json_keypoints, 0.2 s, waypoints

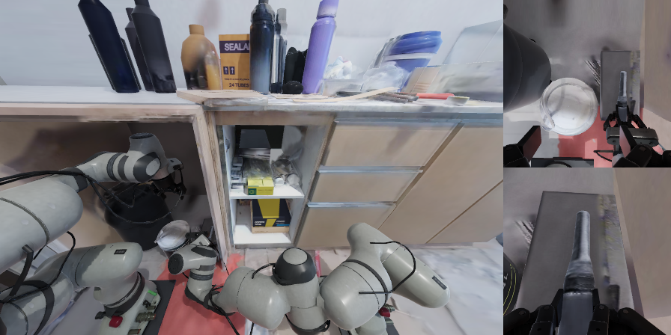R 257 246 75, 63 -8 -77, -2 -100 9, 34. L 305 369 429, 14 1 -99, 1 -100 -1, 88. Camera -223 -4 949, 84 -3 -54, -3 -100 2
{"right": {"points": [181.5, 255.4, 167.8, 257.6, 272.2, 72.7, 256.7, 218.9, 77.5]}, "left": {"points": [288.4, 367.7, 547.5, 305.7, 314.8, 428.2, 304.8, 422.9, 429.1]}}

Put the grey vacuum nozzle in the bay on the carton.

{"right": {"points": [183.1, 256.1, 163.7, 258.6, 259.7, 69.7, 258.2, 233.9, 71.9]}, "left": {"points": [288.7, 367.5, 547.7, 305.9, 314.8, 428.3, 304.9, 423.0, 429.4]}}
